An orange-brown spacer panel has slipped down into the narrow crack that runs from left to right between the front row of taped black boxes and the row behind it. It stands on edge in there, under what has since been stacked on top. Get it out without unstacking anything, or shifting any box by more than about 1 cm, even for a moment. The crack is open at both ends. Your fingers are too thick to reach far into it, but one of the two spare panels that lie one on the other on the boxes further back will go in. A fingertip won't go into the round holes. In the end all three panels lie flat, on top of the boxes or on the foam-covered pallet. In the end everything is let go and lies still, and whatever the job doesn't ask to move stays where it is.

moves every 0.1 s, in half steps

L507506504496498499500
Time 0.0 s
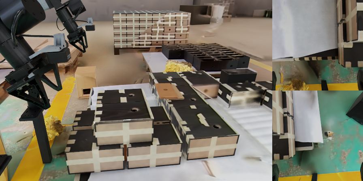C524 R446553359548588503507500400098 L433555498544589506511501401098

L516514509493498496500
L526520517487496494500
L530524516482496492500
L544534520474496489500
L553544524468494488500
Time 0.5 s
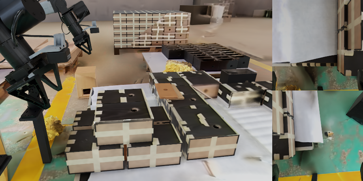C524 R446553359548588503507500400098 L439560504549587502516493402098

L547540517468496488500
L549542516466496487500
L555538518463496484500
L553538517463494486500
L553544517461494485500
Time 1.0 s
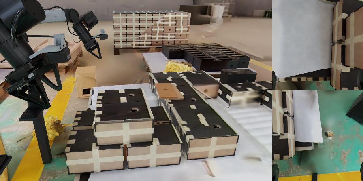C524 R446553359548588503507500400098 L449569510555583491519477405098

L556542520459492483500
L553538519461492485500
L553542519458492486495
L556542520457492484495
L553538519459492485500
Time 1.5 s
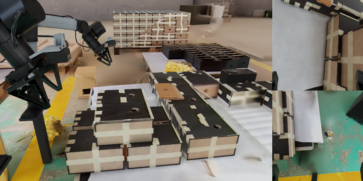C524 R446553359548588503507500400098 L461580518565573478522455413094

L551540519458492486500
L554540522457492484500
L550536520459492485500
L548542522456492488500
L550542522456492488500
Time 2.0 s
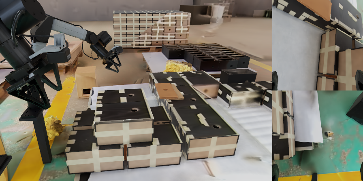C524 R446553359548588503507500400098 L472588524572562470521439424094

L548538522458492486500
L547538524456492486500
L549538524454492485500
L543540522455494490500
L544544525452494493494
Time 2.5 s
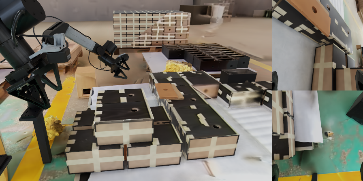C524 R446553359548588503507500400098 L484600531581546464518421441092

L551536529455492490494
L551522531458492486500
L552520534458492486500
L555524539456492488500
L549526537457494490500
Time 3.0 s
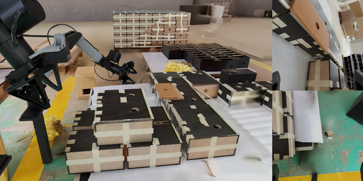C524 R446553359548588503507500400098 L496609537588529462512410458088

L547534536454494492500
L551534538452494491500
L549532537454494493500
L556534529455496496490
L565532521458496495490
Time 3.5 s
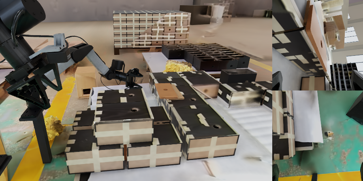C524 R446553359548588503507500400098 L507618545592512463504402479081

L565524515462496494495
L566518498467498498486
L569508482473498500486
L567498480482498496494
L549490484489498496500
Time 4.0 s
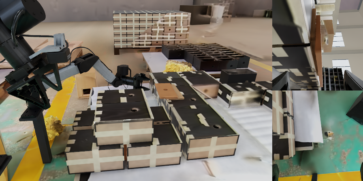C524 R446553359548588503507500400098 L517622545593504463502400495066

L541492490493498496486
L535496495495496496486
L533498494497496497493
L532502487
L530502486496500499500
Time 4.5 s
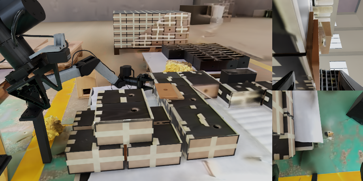C524 R446553359548588503507500400098 L523621544594502465501400498052

L527500488
L526500490
L525500489
L520500490499500497500
L516500490
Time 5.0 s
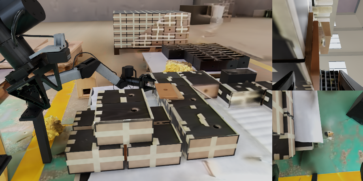C524 R446553359548588503507500400098 L526621543594501465501400499052

L513502494
L510502495
L509500492
L509500492
L508500494
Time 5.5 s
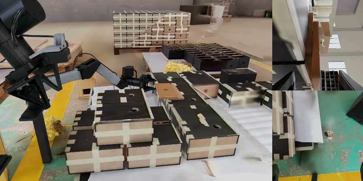C524 R446553359548588503507500400098 L527621542594500465500400499052

L506500496
hold
hold
hold
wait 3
L504500499500500500478
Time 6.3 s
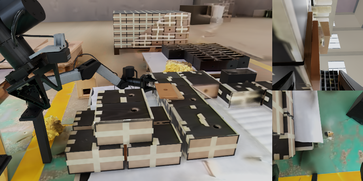C524 R446553359548588503507500400098 L528621542593500464500400499052

L509500497500500500478
L508500496500500500460
L504502495500500500469
L502500494500500500490
L501500496501500498492
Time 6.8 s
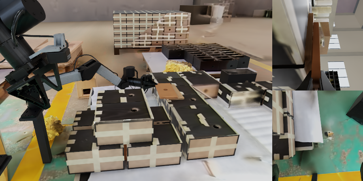C524 R446553359548588503507500400098 L529621542594500465500400500008

L501500496500500500492
L501500496500500500492
L501480496
L501458496
L487426494499500508492
L474392489499498515492
L450384486500500525492
L433384487505500529492
L447396495510500514492
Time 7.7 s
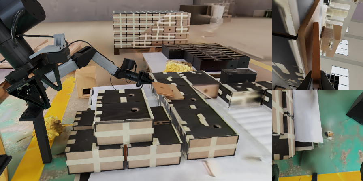C524 R446553359548588503507500400098 L522614538592520465524403507008

L446402497515502511492
L435420498512500523492
L423428498512500529492
L423416504515500526492
L425434510515498526492
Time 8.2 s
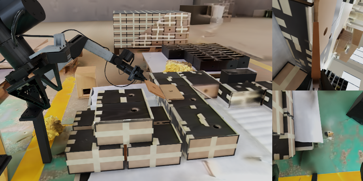C524 R446553359548588503507500400098 L509611533581546464552415509008

L429446511515498526492
L435450513513500525492
L441448514513500525492
L450442519514500521492
L453442521517500520492
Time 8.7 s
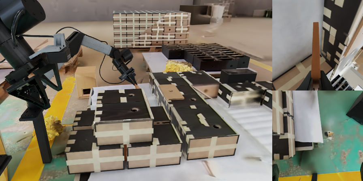C524 R446553359548588503507500400098 L494617530560571462579439511008

L453452521514500521492
L454464519511500525492
L455476517510500528492
L455494515507498532492
L450518511503498535492
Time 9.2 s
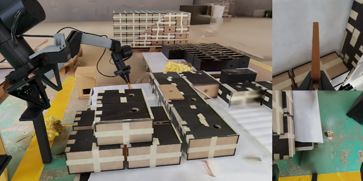C524 R446553359548588503507500400098 L484614530541584465591459509008

L448534506500498540492
L446534504499498542492
L452528505502498540492
L470514507503498524492
L480510496503498518492
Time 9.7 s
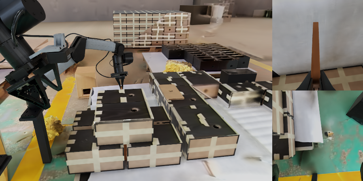C524 R446553359548588503507500400098 L473622530514592464599489510008

L482508484501496515492
L480510477499496516492
L482510477495496515492
L483510475494496513492
L487508477493496508492
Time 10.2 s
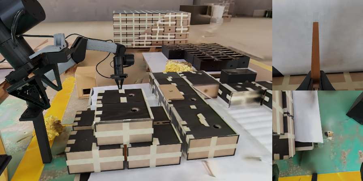C524 R446553359548588503507500400098 L471625528506594466599498510008

L492508474494496504492
L492506472494496504492
L494496473495496503492
L495488475
L497486478
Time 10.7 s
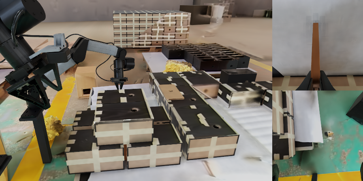C524 R446553359548588503507500400098 L470629525503593465599501511008

L498480480
L499476483
L498474487
L497474491
L496474492
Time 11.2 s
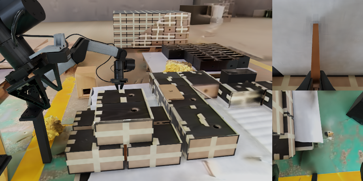C524 R446553359548588503507500400098 L470630523502593464599502511008

L497474495
L503472497500498494492
L504474499500498494492
L504482499
L503494497
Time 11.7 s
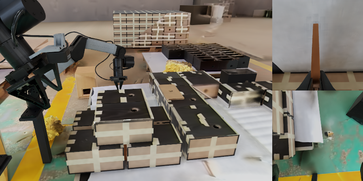C524 R446553359548588503507500400098 L470626523504594465599500512008

L501504496
L501506498
L501504498
L500504500
L498504499
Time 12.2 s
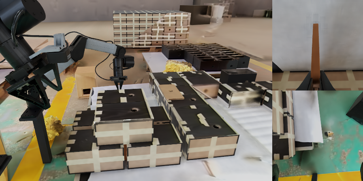C524 R446553359548588503507500400098 L470626522504593464599500512008

L498506499
L497506501
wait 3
L503500497504502501492
L508498494506502502492
L508498488506502502492
L509500484506502502492
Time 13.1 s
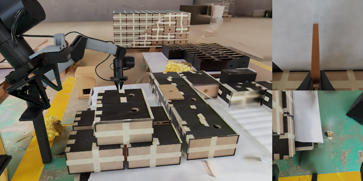C524 R446553359548588503507500400098 L471626521504593464599500511008

L506500489
L501500490
L499500489
L499496489
L502490494
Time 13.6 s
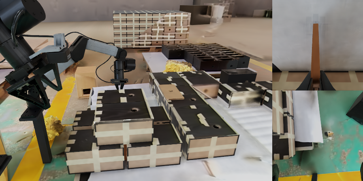C524 R446553359548588503507500400098 L471628518502593464599502511008

L503484499507502498492
L503482503507502498492
L501482503507502498492
L503484503507502498492
L503484503505502497492
